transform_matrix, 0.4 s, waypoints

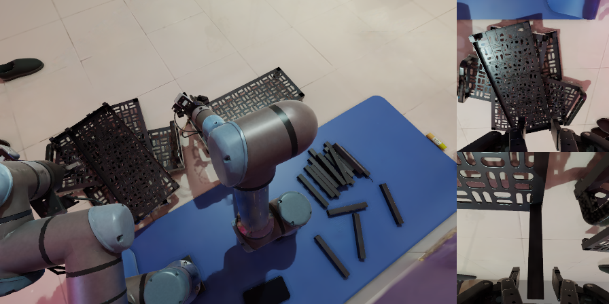R 593 -124 186, 87 1 -50, -1 100 1, 45. L 377 290 421, 45 2 -89, 1 100 3, 36. Camera -2 24 1003, 34 -20 -92, -51 -86 0
right matrix: -0.501 -0.010 0.865 0.593 0.003 1.000 0.014 -0.124 -0.865 0.010 -0.501 0.186; gripper: 0.045
left matrix: -0.891 0.013 0.453 0.377 0.024 1.000 0.020 0.290 -0.453 0.029 -0.891 0.421; gripper: 0.036

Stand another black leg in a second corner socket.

right matrix: -0.503 -0.010 0.864 0.567 0.005 1.000 0.015 -0.125 -0.864 0.012 -0.503 0.213; gripper: 0.046
